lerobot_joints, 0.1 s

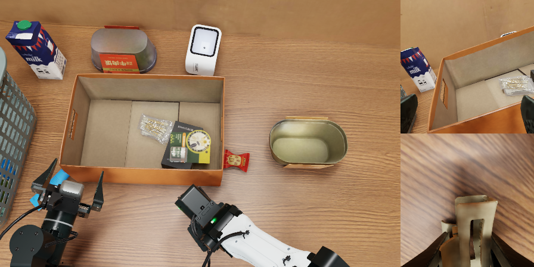R joints 51 88 37 -31 2 9, 162 -61 23, 11 10 -99, 66 -75 0, 37. L joints 2 1 1 -5 9 19, 242 230 189, 99 -13 -10, -15 -95 -28, 94. Camera 64 -44 923, 36 2 -93, 6 -100 0
{"right_j1.pos": 51.0, "right_j2.pos": 87.9, "right_j3.pos": 37.4, "right_j4.pos": -30.8, "right_j5.pos": 1.9, "right_j6.pos": 9.3, "right_grip.pos": 39, "left_j1.pos": 1.7, "left_j2.pos": 1.4, "left_j3.pos": 0.6, "left_j4.pos": -4.9, "left_j5.pos": 8.8, "left_j6.pos": 19.0, "left_grip.pos": 100}

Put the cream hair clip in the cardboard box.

{"right_j1.pos": 51.2, "right_j2.pos": 83.3, "right_j3.pos": 38.0, "right_j4.pos": -31.4, "right_j5.pos": 2.0, "right_j6.pos": 9.7, "right_grip.pos": 34, "left_j1.pos": 1.7, "left_j2.pos": 1.4, "left_j3.pos": 0.6, "left_j4.pos": -4.9, "left_j5.pos": 8.8, "left_j6.pos": 19.0, "left_grip.pos": 100}
